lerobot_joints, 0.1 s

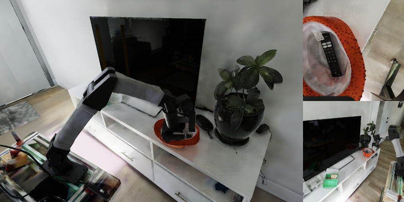R joints -51 135 104 -45 -6 33, 324 -340 136, 22 -12 -97, -97 -13 -20, 65. Camera -215 -507 711, 77 34 -55, 36 -93 -7
{"j1.pos": -51.2, "j2.pos": 135.4, "j3.pos": 103.6, "j4.pos": -44.7, "j5.pos": -5.5, "j6.pos": 32.6, "grip.pos": 88}

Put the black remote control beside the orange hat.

{"j1.pos": -39.8, "j2.pos": 133.0, "j3.pos": 103.5, "j4.pos": -41.9, "j5.pos": 8.2, "j6.pos": 35.5, "grip.pos": 78}
